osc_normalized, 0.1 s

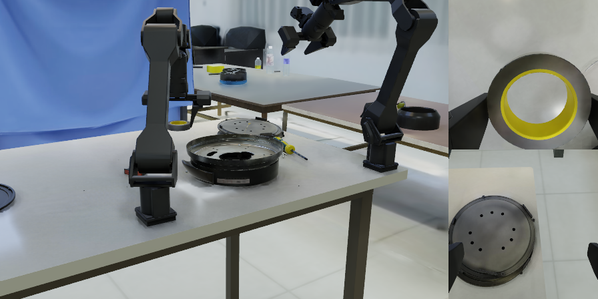R 354 -301 273, 74 3 -67, 2 -100 -2, 86. L 382 83 89, 10 -5 -99, -49 -87 -1, 61. Camera -805 625 385, 83 -48 -28, -50 -86 0

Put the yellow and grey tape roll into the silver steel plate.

[0.000, 0.000, 0.000, 0.000, 0.000, 0.000, -1.00, -0.228, -0.099, 0.035, -0.002, 0.000, -0.124, -0.16]
